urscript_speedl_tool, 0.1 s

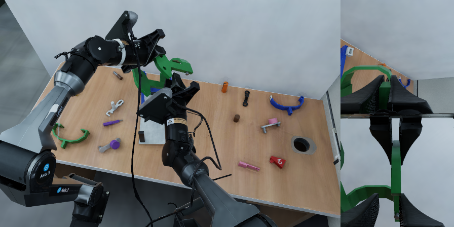R 9 531 481, -6 -5 100, 64 -77 0, 26. L -26 492 548, 63 51 58, 62 -78 0, 10. Camera 807, 1 82 57, 100 -1 0

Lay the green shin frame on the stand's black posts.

speedl(in_tool([-0.017, -0.021, -0.003, 0.06, -0.06, 0.00]), a=5) # right
rq_move(181) # right
speedl(in_tool([0.007, 0.010, -0.005, -0.02, 0.05, 0.00]), a=5) # left
rq_move(255) # left
